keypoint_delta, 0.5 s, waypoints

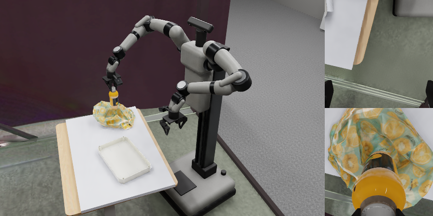R -318 983 1655, 1 100 0, -81 1 -58, 32. L 59 999 1251, 1 100 0, 81 -1 59, 90. Base. Camera 1242, 0 56 83, 100 0 0

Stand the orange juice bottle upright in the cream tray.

R500497499473499480525499517 L500500500496500497504500503 B500500500
